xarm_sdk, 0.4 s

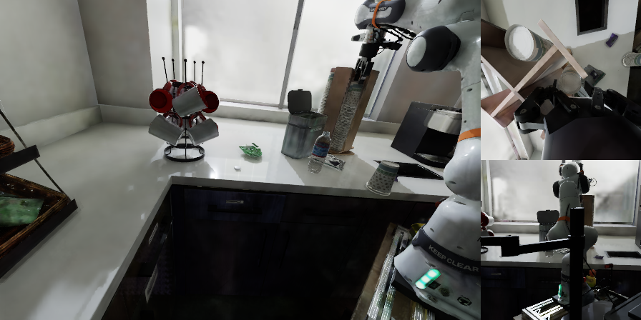R 523 474 406, 20 5 -98, -79 -58 -19, 69. Camera -655 160 392, 68 60 -42, 70 -71 11
arm.set_servo_cartesian([522.9, 473.9, 406.3, -168.8, -4.5, -54.4])
arm.set_gripper_position(664)

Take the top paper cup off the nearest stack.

arm.set_servo_cartesian([525.4, 476.0, 396.0, -167.9, -4.0, -54.4])
arm.set_gripper_position(661)
